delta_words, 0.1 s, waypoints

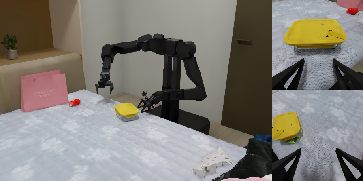R -257 696 1860, -2 65 -76, -100 0 2, 99. L 34 785 1738, -81 52 -26, -31 -1 95, 79. Camera 818, 0 34 94, 100 0 0

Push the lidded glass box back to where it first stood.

R up 4 away 17 cw 3 open 1 L left 6 near 15 tipnear 1 ccw 1 tipleft 1 open 1
